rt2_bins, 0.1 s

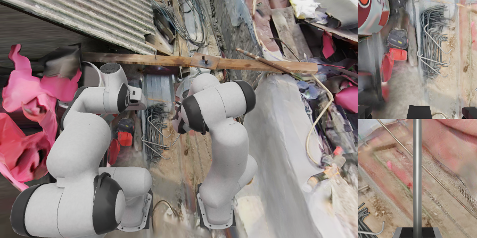R 430 -106 184, 13 -9 -99, -58 -81 -1, 7. L 334 214 418, 0 1 -100, 0 -100 -1, 78. Camera -192 -11 1216, 51 -2 -86, -3 -100 1

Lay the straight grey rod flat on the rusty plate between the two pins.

0 129 122 149 128 129 111 255 128 128 128 128 128 128 0
